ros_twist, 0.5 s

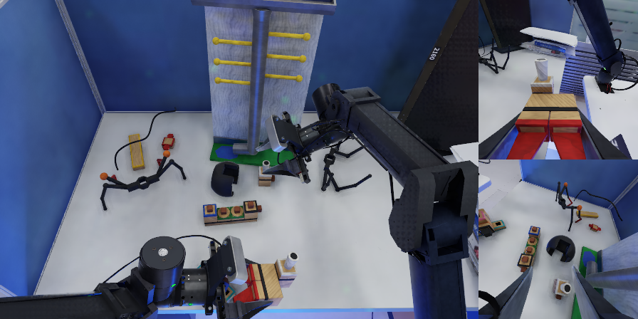R 474 -78 142, -1 83 -56, 97 15 20, 57. L 199 -49 131, 10 -96 -25, -98 -13 13, 63. Camera -2 2 703, 65 -3 -76, -3 -100 1

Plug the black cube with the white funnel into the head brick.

right_twist: {linear: {x: 0.045, y: -0.048, z: -0.082}, angular: {x: 0.08, y: 0.18, z: -0.15}}
right_gripper: {position: 0.057}
left_twist: {linear: {x: 0.000, y: 0.000, z: 0.000}, angular: {x: 0.00, y: 0.00, z: 0.00}}
left_gripper: {position: 0.022}
